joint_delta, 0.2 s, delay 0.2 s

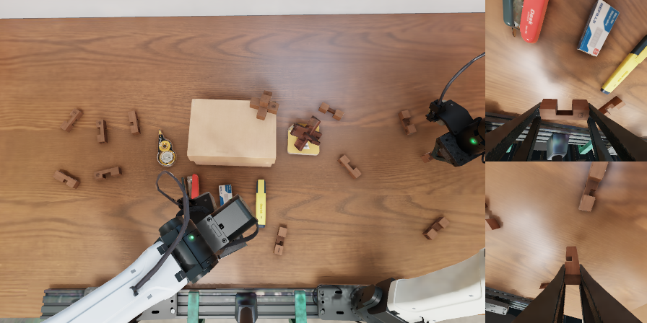R joints -29 115 87 -62 0 -58, 320 -439 83, 0 0 -100, 45 -89 -1, 18. L joints -55 82 42 -43 5 -79, 131 54 57, 2 -14 -99, 43 -89 14, 61. Camera 145 4 705, 25 1 -97, 0 -100 -1

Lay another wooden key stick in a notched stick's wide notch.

R523451476599428676482 L511484544551494484460
